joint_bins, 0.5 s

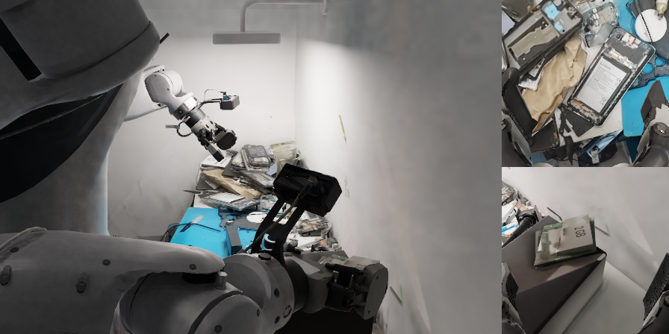R joints -143 -85 127 -131 -65 -38 -1, 254 -343 193, 94 25 -25, 26 -97 -1, 121. L joints 80 -63 -99 -102 47 -45 -66, 449 289 144, 51 -47 -72, -69 -72 -2, 100. Camera -85 -668 483, 51 80 -33, 84 -54 0

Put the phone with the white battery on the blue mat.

128 128 128 128 128 128 128 255 89 149 189 168 126 93 143 212
